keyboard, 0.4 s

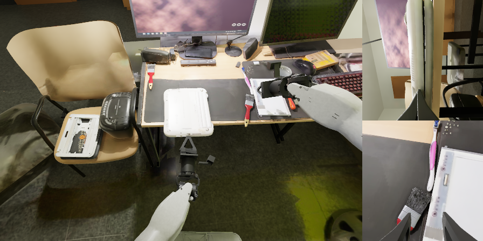R 353 587 542, -12 75 65, 98 0 18, 36. L 24 670 343, 5 -4 100, -6 100 5, 0. Base. Camera 686, -1 84 54, 100 1 0

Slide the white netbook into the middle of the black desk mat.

R> d2 f18 w55 k1 e2 x5 L> a1 r1 w39
